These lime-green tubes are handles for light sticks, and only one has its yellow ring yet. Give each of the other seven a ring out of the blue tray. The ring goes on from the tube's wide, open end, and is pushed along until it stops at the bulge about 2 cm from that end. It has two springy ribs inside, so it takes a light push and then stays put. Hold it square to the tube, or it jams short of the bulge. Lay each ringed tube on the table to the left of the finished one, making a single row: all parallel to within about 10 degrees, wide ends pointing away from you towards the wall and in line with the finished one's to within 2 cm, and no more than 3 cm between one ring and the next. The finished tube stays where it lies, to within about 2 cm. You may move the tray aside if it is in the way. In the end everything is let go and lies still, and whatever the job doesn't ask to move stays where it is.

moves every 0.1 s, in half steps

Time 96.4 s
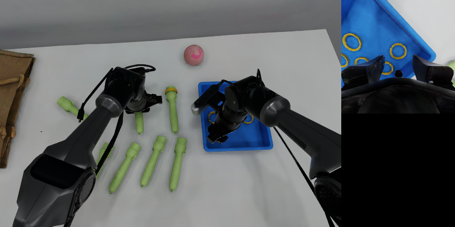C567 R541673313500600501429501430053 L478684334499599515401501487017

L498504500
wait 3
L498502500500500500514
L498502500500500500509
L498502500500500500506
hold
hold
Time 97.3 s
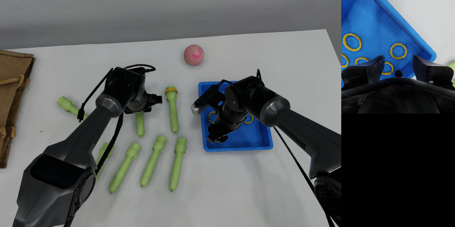C567 R541673313500600501429501430053 L478684334499599515401501487026

hold
hold
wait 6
L498500500500500500510
L498500500500500500510
L500500500500500500505
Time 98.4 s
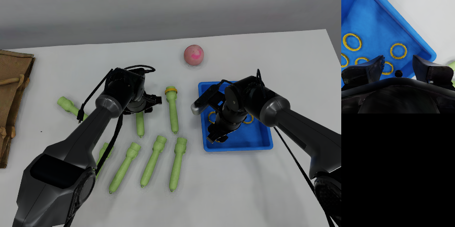C567 R541673313500600501429501430053 L478685333499599515401500487035

L500498502
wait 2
L502472498502500498500
L502446496504500498500
L521428464504512498507
L540418433504524498507
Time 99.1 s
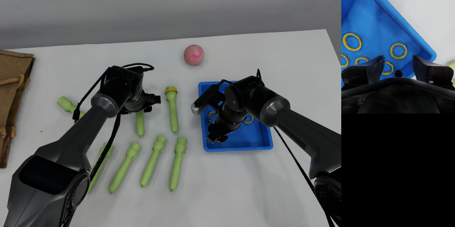C567 R541673313500600501429501430053 L478678330499599515401501489040

L550440416502530498500
L554462414500532500500
L548478418498530500500
L533486443498522500500
L527486442498520498500
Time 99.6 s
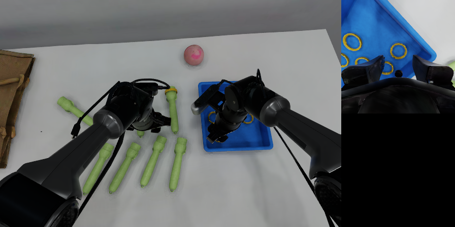C567 R541673313500600501429501430053 L485671315500599514400499508041

L524486432498522498500
L525486418498526498500
L524488438500520498500
L522490438500518498500
L516490435498518498500
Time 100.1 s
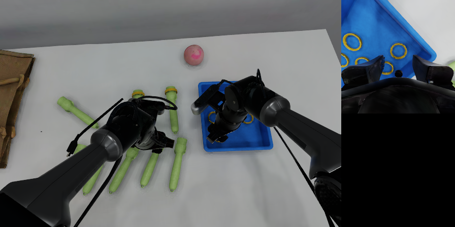C567 R541673313500600501429501430053 L487670301502599513402499522041

L512492431498520498500
L514494439498518498500
L514494459500512498500
L510504473500508496500
L508512481500506496500
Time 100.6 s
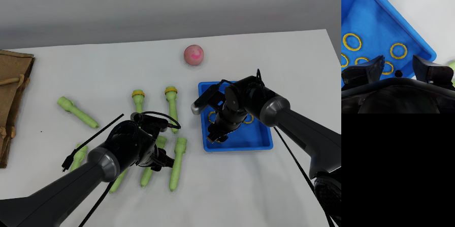C567 R541673313500600501429501430053 L487670292503599512405499531041

L507516485
L507516487
L507514487
L507516485498504498500
L507516485
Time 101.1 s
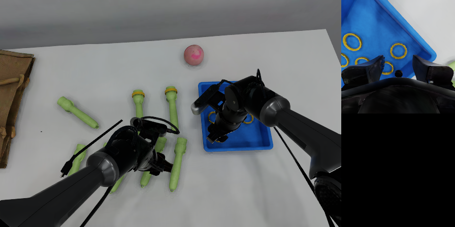C567 R541673313500600501429501430053 L487673290504599512405500532041

L507518485
L507514487
L507512489
L507508491
L507508491
L507506491
L507506491
L507508491
L507506491
L507506491
L507506491
L507506491
L507506491
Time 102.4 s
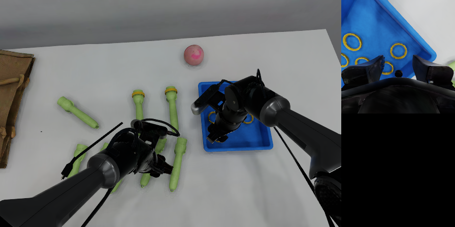C567 R541673313500600501429501430053 L487674289504599512405500533041

L505506490
L503504494
L500502496
hold
hold
R500526500 L502518502
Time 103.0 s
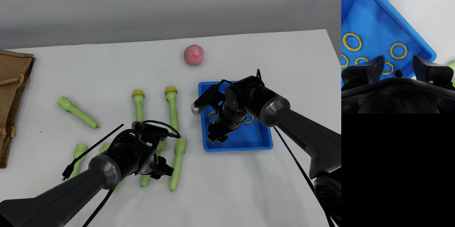C567 R541673313500600501429501430053 L488675288504599511406501533041

R498552502 L504536504
R500564500 L504546504
R503562494 L502544502
R503550490 L500536502
R503538492 L500528502
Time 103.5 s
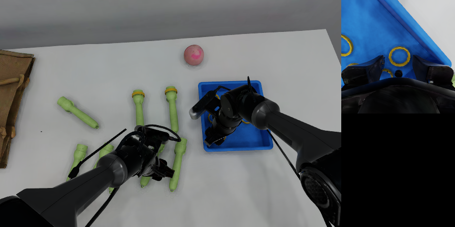C567 R541683314500600502429502430053 L488683288505599511406501533041

R503524492 L500516504
R503514492 L500508504
R503508490496500500460 L498502502502500502460
R505506490496500500460 L498500504502500500460
R505506490496500500462 L500500502500500500475
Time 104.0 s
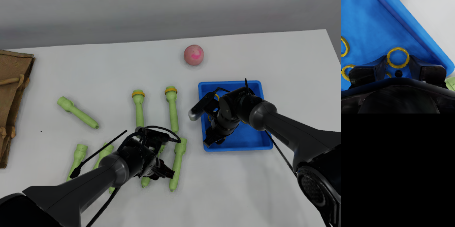C567 R540685314500600502429502429039 L488685288505599511406501533023

R505506492496500500462 L498500502500500500479
R505506490496500500462 L498500504502500500479
R505506490 L498500504502500502479
R505474492 L496468500500502500490
R503440492 L494434497
R482412472491502509490 L471406487500514496490
R462396456488502519490 L450392477499526492490
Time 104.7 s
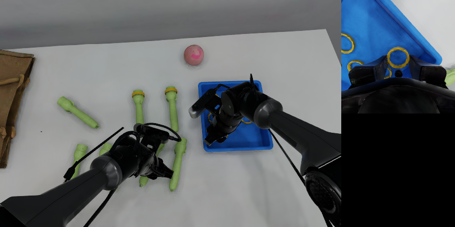C567 R539676312498600501429499430039 L487675287507599512408502538022

R443416443484502527490 L440410473499532490490
R438440434481502530490 L440430473501532488490
R438460432479502528490 L448446473501530488490
R440466430479502530490 L454452472505530488490
R438466430479502530490 L457452470507530489490
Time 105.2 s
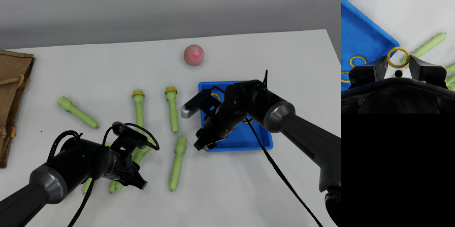C567 R527665302478597491429478433039 L476662282518598510419509557022

R442466435481500530490 L460456472509528489490
R439462438481500530490 L462458473511528489490
R439456438481502532490 L463458469513528489490
R443458443483502531490 L466462471513526489490
R443452443483502531490 L469464469515526489490
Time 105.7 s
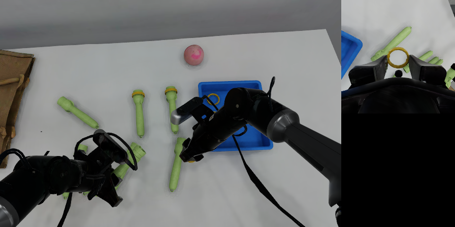C567 R514658292458589483434457439039 L469655277528595514432509573022

R441448442483502533490 L471464467517526489490
R447450447483502531490 L475468470517524491490
R446444449485502533490 L477468470519524492490
R446440449485502535490 L477470470523526492490
R452442454487502533490 L480474472521524494490
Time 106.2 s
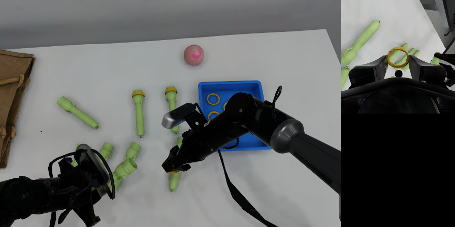C567 R503649284440577477442439445039 L464649271537590522447501585022

R452438454487502535490 L482476472523522494490
R450432455487504537490 L482476472523520494490
R457436460487504533490 L486478475520518496490
R457434464487504533490 L490482481518516498490
R461438466489504531490 L491484485516510497490
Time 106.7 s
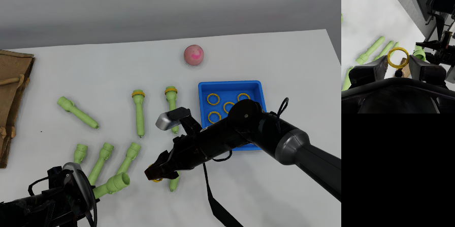C567 R493638277424561476454424453039 L460646266542586530459489590022

R463442467489504529490 L493486487512508497490
R476456474492502521490 L495490491508506499490
R476468478494500518490 L498492496
R476476480497500516490 L500494496
R474480480497500514490 L500494498
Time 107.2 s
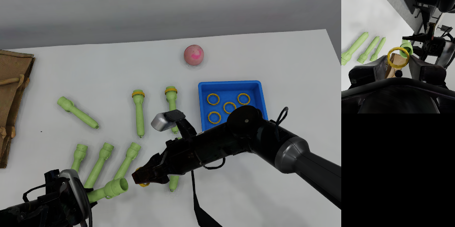C567 R487632274417550476462418457039 L460645266543584532463484591022

R476484482497500512490 L500494498
R483488486497500510490 L500494498
R485496489497500506490 L500494498
R487502491 L500494498
R485506491 L500496496
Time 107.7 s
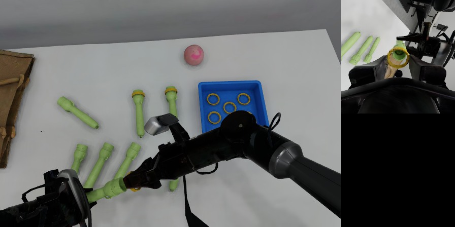C567 R484630272415547476465416458039 L459645265543584532462484591022

R487506493 L502498496
R490502495 L502498498
R494500495
R498496498
R498496500
R498496498
R498496498
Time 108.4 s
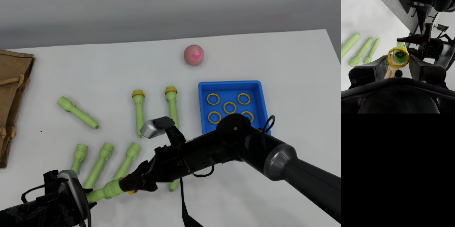C567 R482632271415547476465416458039 L460645265543584532462484591022

R498496498
R498496498
R498496498
hold
hold
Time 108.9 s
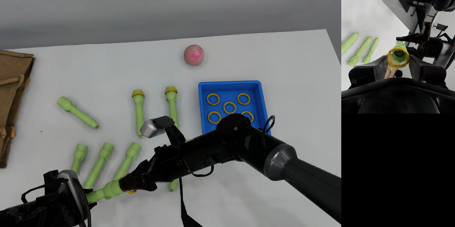C567 R482631272415547476466416458039 L460644265543584532462485591022

hold
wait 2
R498502498
R494500497500500502490
R490500499
R488498501502502502490
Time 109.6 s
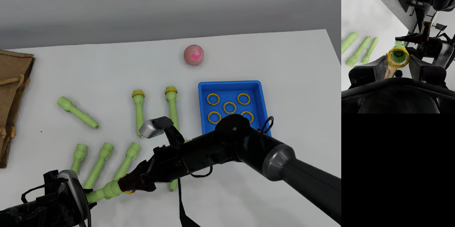C567 R481631271414545476467415459039 L460644265543584532462485591022

R492500503
R495500506
R497500506
R499500506
R499502506
R499502506
R495502506
R492504503
R491504505
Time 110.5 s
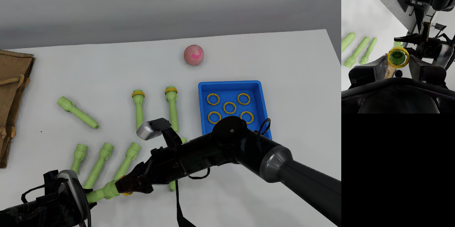C567 R480631270414545476467415459039 L460644265543584532462485591022

R493504505
R497502508
R497500508
R497500508
R497500506
R493502505
R490504505
R486506505
R482508502
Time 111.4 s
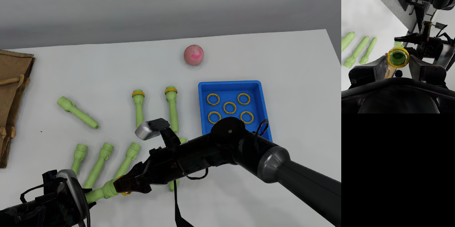C567 R479631271414545477467415459039 L459645265543584532461485591022

R480510500
R478512496
R476512494 L504498500
R474514494 L506498501
R471514491 L508498499
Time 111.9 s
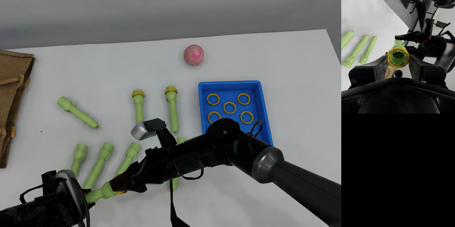C567 R476633271414545477467415459039 L459645265543584532461485591022

R477512490 L506496501
R488504499
R494500503 L498498504
R494500503 L498498504
R494500503 L498498504
R494500503 L498498504
R496500504 L498498504
R496500504 L498498504
R496500504 L498498504
R496500504 L498498504
R496500504 L500498504
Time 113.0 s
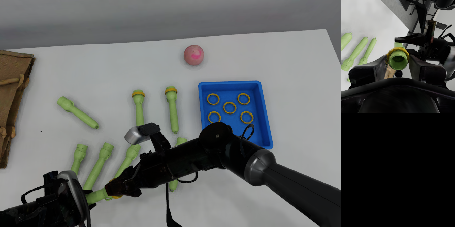C567 R474634269414545477467415459039 L459645265543584532462485591022

R496500504
hold
hold
hold
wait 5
R502502498498500500522
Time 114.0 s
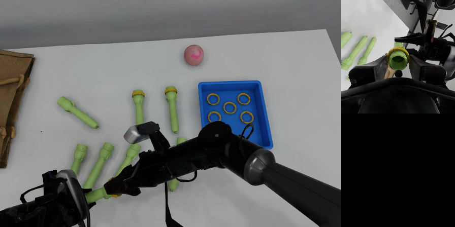C567 R474634270414545477467416458041 L459645265543584533461485591022

R502502496498500500522
R514494501498500500518
R527486508 L496504496
R547478516 L500500522488490499490
R562470520 L507494551478480496490
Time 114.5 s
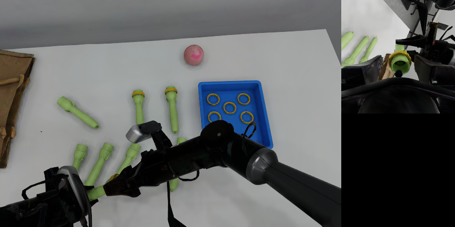C567 R476633271414546477466416458060 L461643268544584532459487590022

R566486526501498492492 L514496572472472497490
R563506532503496486493 L515504578470468499490
R552514529503496484500 L511510559474474502490
R545518534505496484500 L511516557474474504490
R545528538506496480500 L515518562474472504490
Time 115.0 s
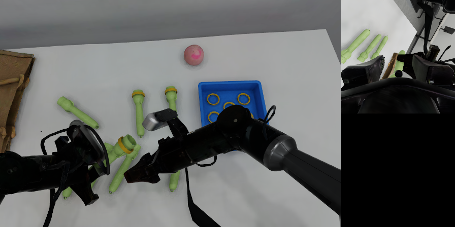C567 R485635277419555478459421454053 L466642283541588525442504582022

R539528534504496482500 L511518553478474504490
R543530536504498480500 L513524557479472506490
R547532540504498480500 L516528564477468508490
R543526536504498482500 L513526555481472506490
R547528538504500482500 L515532556481470508490
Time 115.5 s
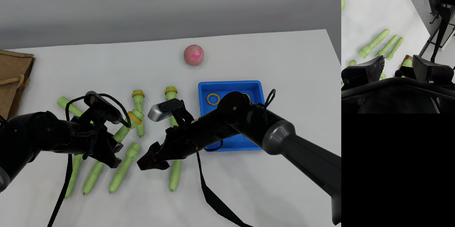C567 R491642285428566480451430449053 L471645296535592520427514567022

R550530543504500480500 L519536560481468510490
R547526536502500482500 L514534549485470509490
R551526539502502480500 L515538552487468511490
R555528541504502480500 L519542556487466511490
R549522535502502482500 L514536549489470509490
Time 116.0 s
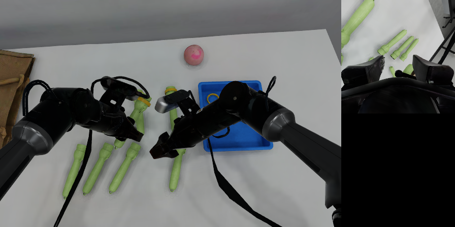C567 R499648293437575483442439446053 L477651307527595516414516547022

R553524539504502482500 L516542548491466511490
R558526543504504480500 L519548552491464511490
R551520537502504482500 L516540544493470511490
R557522539502504480500 L516546542495466512490
R563524542504504478500 L520550546495462512490
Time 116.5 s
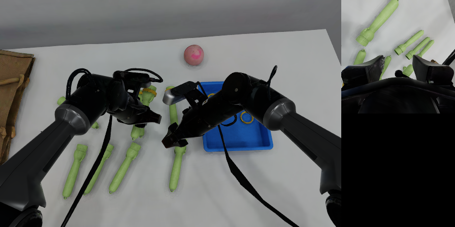C567 R506653301446583487435449444053 L484659316518597515404514525022

R553518533501504484500 L513542539497468510490
R559520537504506482500 L515548537499466510490
R564520544504506480500 L518554542501462512490
R555516535503506484500 L513542535501470510490
R557516535504506482500 L511552529501472510490
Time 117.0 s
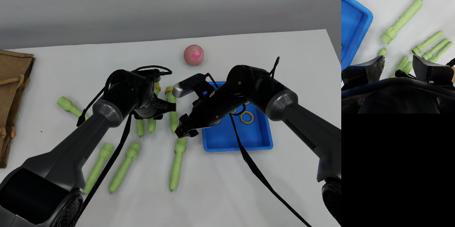C567 R514657309456589492429459443053 L490669323509598517400509501022

R561516538504506482500 L509564529501470512490
R557514535504506482500 L508560527501472510490
R567514540504508480500 L501564516497482510490
R574516545504510478500 L493564511495490510490
R584518552506512476500 L487554509495496510490
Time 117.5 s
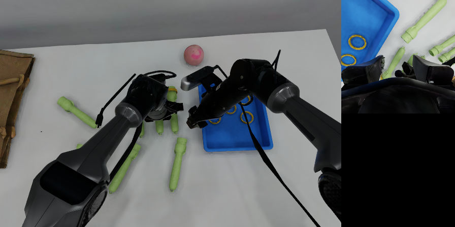C567 R523660317467594498423471443053 L494681326502599515401504488022

R590518554506512474500 L483544507495498510490
R590516552506512474500 L486526505497500508490
R590514552506512474500 L485512507
R592512550506512474500 L486508505502500504514
R594512549506512472500 L484510505502500504514
